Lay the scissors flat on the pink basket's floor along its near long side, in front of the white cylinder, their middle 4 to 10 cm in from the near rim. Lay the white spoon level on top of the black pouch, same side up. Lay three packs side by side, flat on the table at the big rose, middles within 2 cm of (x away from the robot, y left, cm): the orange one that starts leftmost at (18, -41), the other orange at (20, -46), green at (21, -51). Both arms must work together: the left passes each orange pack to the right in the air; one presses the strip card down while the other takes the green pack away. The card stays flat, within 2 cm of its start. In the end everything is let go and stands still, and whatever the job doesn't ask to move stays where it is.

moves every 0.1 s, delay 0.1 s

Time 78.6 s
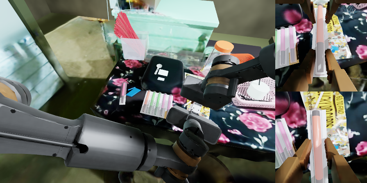C550 R564612328517594529586500449015e574483266 L555611314536571561586499449012e460526266 E500552

hold
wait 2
R500500500500500500504
hold
hold
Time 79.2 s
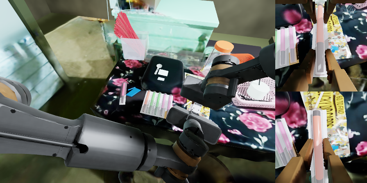C550 R564612328517594529586500449012e574483266 L555611314536571561586500449012e460526266 E500552

hold
L500500500500500500514
L500500500500500500509
hold
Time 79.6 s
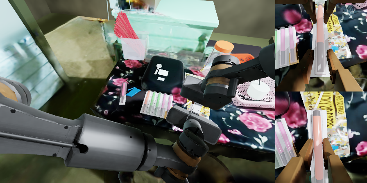C550 R564612328517594529586500449012e574483266 L555611314536571561586500449023e460526266 E500552

hold
hold
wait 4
L495493494
L491485488
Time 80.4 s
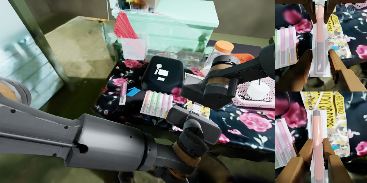C550 R564612328517594529586500449012e575483266 L555611312536571560586500449021e458524267 E500552

R510501498500498500500 L479490499501497500500
R521503496500497500500 L467498513501494500500
R542505491500495499500 L453509528500492501500
R556506489500492500500 L444515538500491500500
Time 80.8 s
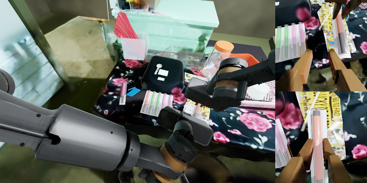C550 R570613327516594530588501452012e577482266 L545609314533571562589500454021e453520270 E500552

R565506487500492500500 L440517541500490500500
R566507486500492499500e515496499 L440518540500490500500
R566507486500491499500 L447518535500491500500
R564507487500491500500 L454519530499491500500
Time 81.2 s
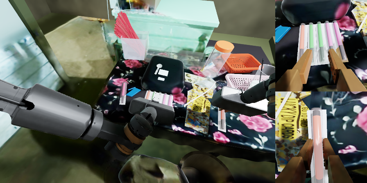C550 R596616323511594532594501465012e583480266 L520615331523570567594500467021e440521278 E500552

R548513490500495499500 L474521517499495500500
R532519492500497499500 L492522505
R515524496e493524517 L499516500
R506527498e491526517 L500509499
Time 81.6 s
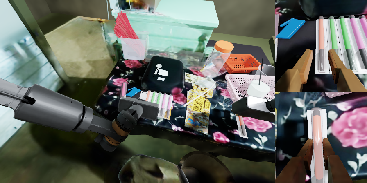C550 R614622319509594534596500473012e583486270 L511623337519571568596500473021e435525281 E500552

R499522499 L500503500
R500516499
R500508500
R500503500
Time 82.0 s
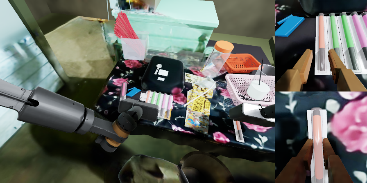C550 R614631319509594533596500473012e580494275 L510625337519571568596500473021e435527282 E500552

hold
hold
hold
R500500500500500500516 L500505499
R500500500500500500516 L500510498
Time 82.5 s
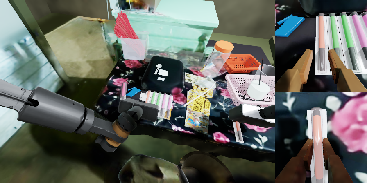C550 R614631319509594533596500473018e580494275 L511625337519571568596500473021e435527282 E500552

R500500500500500500510 L499512498
L499511499
L500508500
L500506500
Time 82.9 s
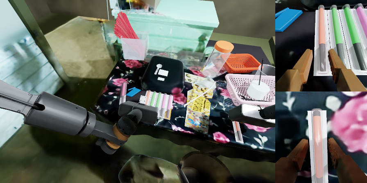C550 R614631319509594533596500473028e580494275 L510630336519571568596500473021e436530282 E500552

L500504500
L500503499
L500501500501499500486
L500500500500499500486
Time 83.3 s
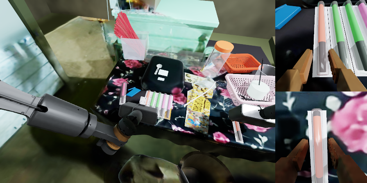C550 R614631319509594533596500473028e580494275 L511631336519571568596500473013e436531282 E500552

L500500499500500500494
hold
hold
hold
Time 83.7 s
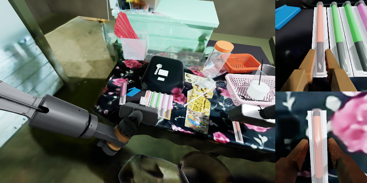C550 R614631319509594533596500473028e581493275 L511631336519571568596500473012e436531282 E500552

L500500500500500500504
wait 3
R499488500 L498492496
R499475499 L497484491
R496458494 L497469491
R493447488 L497457493
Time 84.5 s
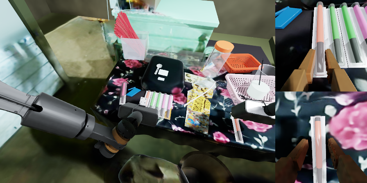C550 R614621317510594533596499474028e585485269 L510625332519571567596500473012e436526281 E500552

R473454500500504501500 L515460490501503500500
R454466513501507501500e521474477 L531469485501505500500
R439476522501508501500e502491492 L547484479500508500500
R435482525500509501500 L557494477500509500500
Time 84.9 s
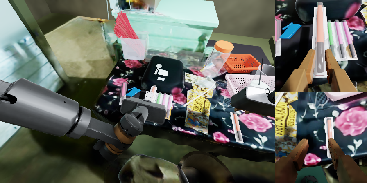C550 R601607319512594532594499466028e593472260 L518613328522571567595500469012e438518278 E500552

R431484526500509501500 L561498475500509500500
R432484526501509501500 L561498475500510500500
R442492520501506501500 L553499478500509500500
R454499513500505500500 L546500481500507500500
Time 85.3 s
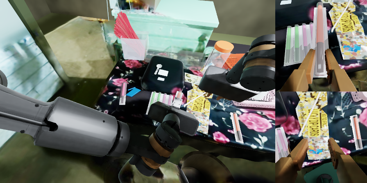C550 R574600329516594531589500454028e586475262 L542611319531571564590501456012e453521271 E500552

R473509501500503500500 L533500486500505500500
R486516493 L522500489500504500500
R497513493 L510500495
R499508498 L503500499
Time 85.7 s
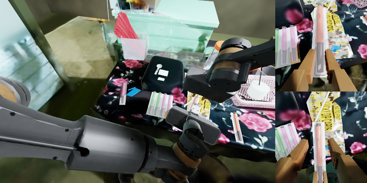C550 R564603330517594530587501450028e579479264 L555611314535571561586501450012e460525266 E500552

R500503500
hold
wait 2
R500507499
R500513498
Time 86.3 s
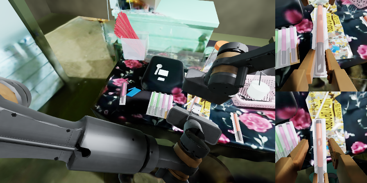C550 R563605330516594530587501450028e577480264 L555611314535571561586501450012e461525266 E500552

R500513498
R500511499
R500508499
R500506499
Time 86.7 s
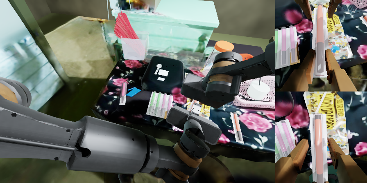C550 R563610329517594530587501450028e575482265 L555611314535571561586501450012e461525266 E500552

R500504500
R500502500
R500501500500501500480
R500501500500501500480
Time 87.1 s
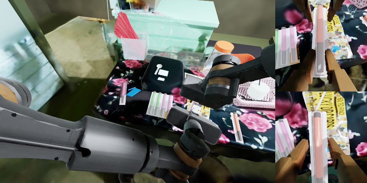C550 R563611329517594530587501450024e574483266 L555611314535571561586501450012e461525266 E500552

R500500500500500500488
hold
hold
hold
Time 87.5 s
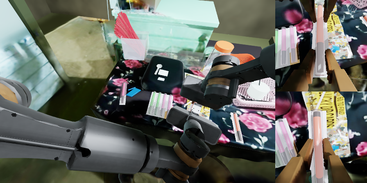C550 R563611329517594530586500450012e574483266 L555611314535571561586501450012e461525266 E500552

R500500500500500500504
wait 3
L500500500500500500514
L500500500500500500509
hold
hold
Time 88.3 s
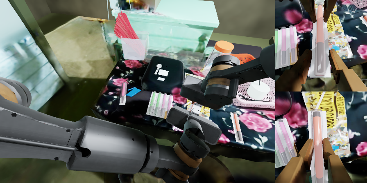C550 R563611329517594530586500450012e574483266 L555611314535571561586501450021e461525266 E500552

hold
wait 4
L496493493
L491485487
R511501498500499500500 L482491500503493499495
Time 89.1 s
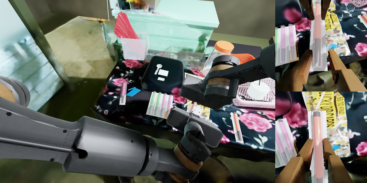C550 R564611329517594530586500450012e574483266 L555610311535571560586500449021e460524266 E500552

R521502496500498500500 L473500515507487497495
R541504491499496499500 L462513528510481497490
R555506488499494500500 L453521539513475496491
R564506487500494500500 L461525533511479497494
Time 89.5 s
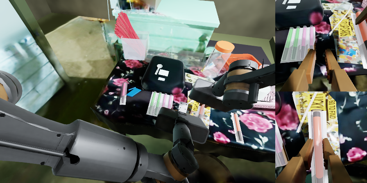C550 R578614326515594530590500456012e579481265 L537612323518559579597501477008e461525265 E500552

R566506486500494500500 L472527523508485498500
R567506485500493499500 L486525512504492499500
R566506486500493499500 L496524501
R565506486500494499500 L500516499
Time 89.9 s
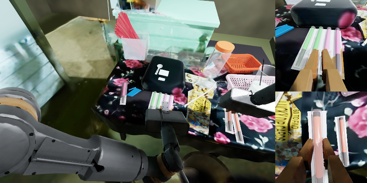C550 R606616321511594532594500466012e588480266 L530622328508553584600501490003e465533264 E500552

R564506486500495500500 L500509500
R547513489499496500500e524511512 L500503500
R531519492e512518516
R513524496
